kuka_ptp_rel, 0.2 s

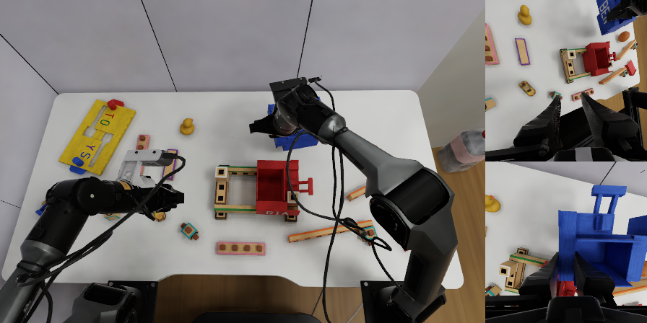R joints 34 117 -97 -8 58 27, 410 -61 145, 29 7 -95, 18 -98 -2, 26. L joints -11 61 -44 -24 57 4, 211 190 210, 26 -41 -88, -14 -91 38, 38. Camera 12 8 854, 40 3 -92, 0 -100 -4

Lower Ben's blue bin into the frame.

R: PTP_REL {A1 2.00, A2 -1.48, A3 0.12, A4 1.52, A5 0.27, A6 -6.92}
R: GRIP(0.0)
L: PTP_REL {A1 4.27, A2 2.80, A3 1.82, A4 -5.93, A5 -0.52, A6 13.81}
L: GRIP(38.1)
